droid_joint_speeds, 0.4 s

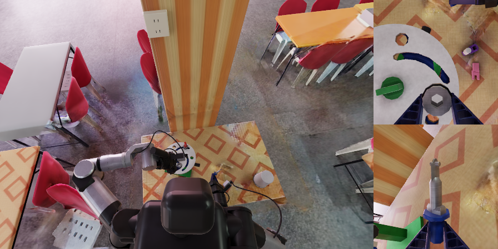R joints 12 -45 55 -116 73 51 65, 289 -196 123, 93 0 -38, -29 -64 -71, 16. L joints -78 69 -66 -127 89 57 94, 308 34 303, 7 -51 -86, -99 -14 0, 33. Camera 37 -32 1314, 48 2 -88, 0 -100 -2

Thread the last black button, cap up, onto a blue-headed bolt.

[-0.07, 0.04, 0.11, 0.20, 0.42, -0.03, 0.14, 1.00, -0.02, -0.08, -0.03, 0.02, -0.05, 0.01, -0.05, 1.00]
